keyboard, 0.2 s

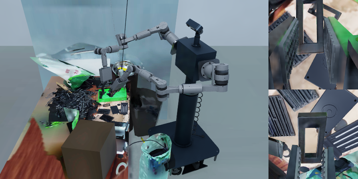R -209 1125 1604, 7 95 -30, 66 18 73, 81. L -177 1124 1578, -46 85 26, 71 17 69, 21. Camera 1274, 0 56 83, 100 0 0

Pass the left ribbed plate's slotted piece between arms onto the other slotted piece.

R> f1 L> x6
